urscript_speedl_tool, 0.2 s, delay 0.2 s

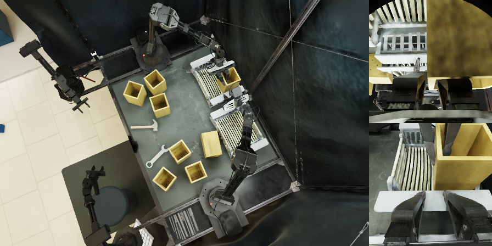R 247 1327 505, -36 53 77, 90 -2 44, 30. L 231 1287 551, 32 68 -66, 91 -2 41, 7. Camera 1426, 0 97 24, 100 0 0

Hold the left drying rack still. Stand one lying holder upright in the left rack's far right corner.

speedl(in_tool([0.002, 0.001, -0.002, -0.02, -0.01, -0.01]), a=5) # right
rq_move(112) # right
speedl(in_tool([-0.003, 0.000, -0.002, -0.01, 0.02, -0.02]), a=5) # left
rq_move(171) # left
